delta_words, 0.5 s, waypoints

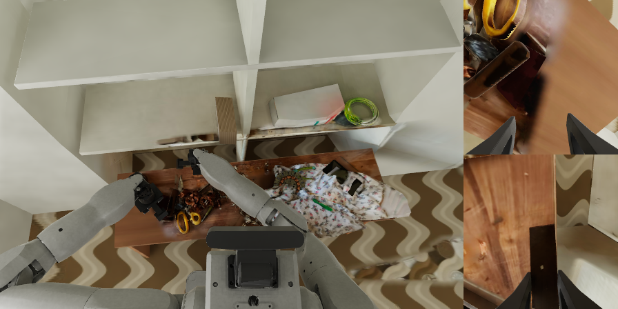R -123 1294 567, -1 97 23, -5 -23 97, 23. L -305 1204 362, 2 100 -3, -73 -1 -68, 45. Camera 1335, 1 90 44, 100 -1 0

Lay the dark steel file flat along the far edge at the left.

R left 8 down 22 near 5 tipnear 1 close 15 L right 0 tipaway 0 open 1
